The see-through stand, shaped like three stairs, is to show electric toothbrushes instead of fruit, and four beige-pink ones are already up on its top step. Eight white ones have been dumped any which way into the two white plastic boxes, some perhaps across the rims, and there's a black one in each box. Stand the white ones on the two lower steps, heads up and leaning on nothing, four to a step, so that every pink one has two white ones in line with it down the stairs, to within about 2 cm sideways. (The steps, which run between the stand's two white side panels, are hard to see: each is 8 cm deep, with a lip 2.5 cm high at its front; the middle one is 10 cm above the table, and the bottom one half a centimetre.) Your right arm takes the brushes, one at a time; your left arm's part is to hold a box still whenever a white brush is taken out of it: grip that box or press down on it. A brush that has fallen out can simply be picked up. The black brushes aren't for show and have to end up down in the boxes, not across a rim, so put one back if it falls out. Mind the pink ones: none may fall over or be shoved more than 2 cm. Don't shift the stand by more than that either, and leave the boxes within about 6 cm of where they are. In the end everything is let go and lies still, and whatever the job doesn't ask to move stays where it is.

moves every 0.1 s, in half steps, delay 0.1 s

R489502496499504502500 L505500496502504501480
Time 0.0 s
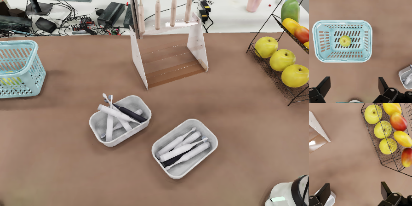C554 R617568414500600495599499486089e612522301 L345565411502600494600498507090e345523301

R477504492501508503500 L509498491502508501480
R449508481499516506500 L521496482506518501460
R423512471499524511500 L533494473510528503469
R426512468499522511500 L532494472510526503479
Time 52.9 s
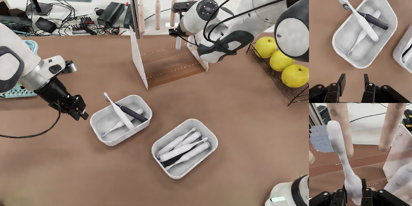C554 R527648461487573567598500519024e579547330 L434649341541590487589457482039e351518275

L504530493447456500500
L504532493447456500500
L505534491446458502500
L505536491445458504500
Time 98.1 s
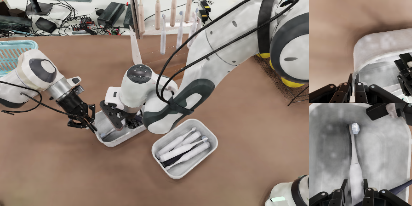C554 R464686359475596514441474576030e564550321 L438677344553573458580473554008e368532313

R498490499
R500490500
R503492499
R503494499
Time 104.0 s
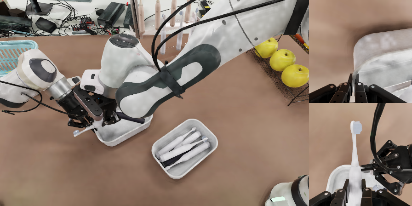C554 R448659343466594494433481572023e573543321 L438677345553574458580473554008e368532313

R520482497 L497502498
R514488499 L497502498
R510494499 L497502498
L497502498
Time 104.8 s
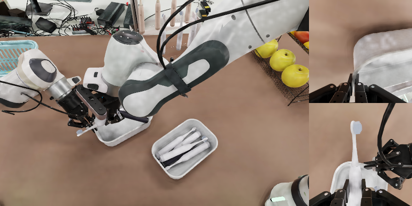C554 R452656342467594494432481571023e575540318 L438677345553574458580473554008e368532313

R492502502 L497502498
R492502502 L497502498
R492502502 L497502498
R492502502 L497502498
R492502502 L497502498
R492502502 L497502498
R492502502 L497502498
R492502502 L497502498
R495500502 L497502498
R495500502 L497502498
L497502498
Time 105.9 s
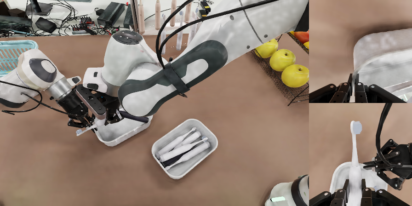C554 R451656342467594494432481571023e575540319 L438678345553574458580473554008e368532313

L497502498
L497502498
L497502498
R501500503502498501490 L497502498
R501500510502496501490 L497502498
R505500524499492502490 L497502498
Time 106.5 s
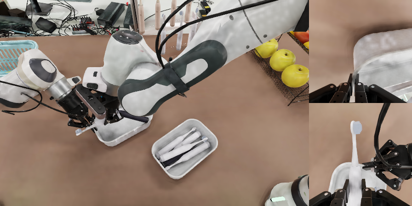C554 R451656343467594494432480571023e575541319 L438678345553574458580473554008e368532313

R508502539499490502490 L497502498
R514506549496486503490 L497502498
R517510551495486502490 L497502498
R522520542490484501490 L497502498
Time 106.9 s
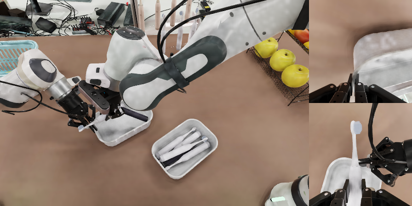C554 R451656348465593494429478566023e576542322 L438677345553574458580473554008e368532313

R526530531488484500490 L497502496
R528538520485484503490 L497502496
R530542512484484505490 L497502496
R527544506480484507490 L497502496
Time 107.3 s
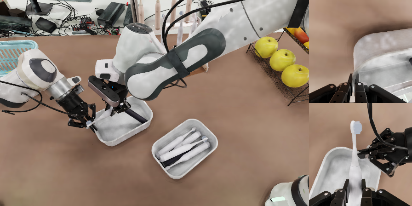C554 R455660355463592488424478562023e579546329 L438677345553574458580473554008e368532313

R521546503476484510490 L497502496
R517540498473486512490 L497502496
R512536495470488513490 L497502496
R506522494467490514490 L497502496
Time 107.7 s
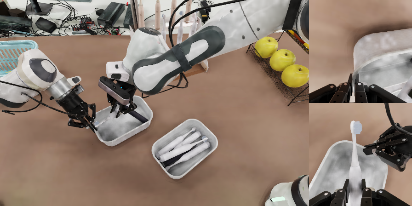C554 R458667356459588477421479558023e583553337 L438677345553574458580473554008e368532313

R500510491466490515490 L497502496
R496500491463490516490 L497502496
R494494490463492516490 L497502496
R496488491463494516490 L497502496
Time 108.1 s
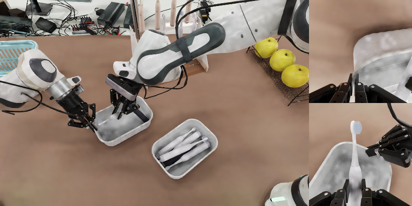C554 R459670356454581463421481558023e588562345 L438678345553574458580473554008e368532313

R496486491465494517490 L497502496
R498482492465494517490 L497502496
R498478495465494517490 L497502496
R497476489466496515490 L497502496
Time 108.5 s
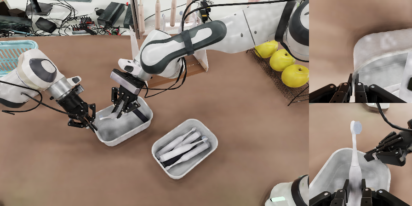C554 R458669357448570451421484559023e593570351 L438678345553574458580473554008e368532313

R493474484469496515490 L497502496
R492476477475496511490 L497502496
R492478473480496507490 L497502496
R498482476486496504490 L497502496
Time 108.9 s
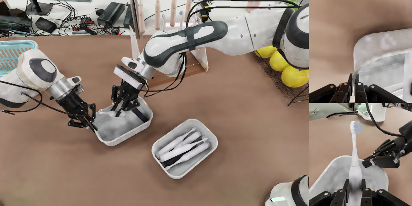C554 R457666356443560443423486562023e596577354 L438678345553574458580473554008e368532313

R502486480490494501490 L497502496
R506488485493494501490 L497502496
R509490489496494500490 L497502496
R509492489496496500490 L497502496
